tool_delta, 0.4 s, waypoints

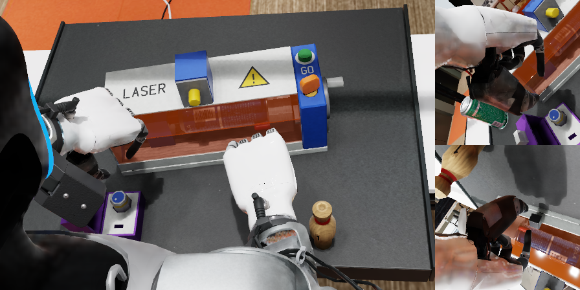R -62 677 426, -3 83 56, -33 -53 78, 34, tips 11 78 184, 0 128 183, -11 83 117, -28 85 117, -46 87 119. L -232 612 414, -15 98 9, -71 -4 -71, 32, tips 6 -79 184, -4 -128 181, -16 -83 118, -33 -83 117, -51 -87 118. Camera 740, -13 81 57, 99 16 0

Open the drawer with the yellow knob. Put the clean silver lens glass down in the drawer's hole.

R504529481501506477497m500500500 L497516557501497499507t500499500i500501500r500500500l500500500
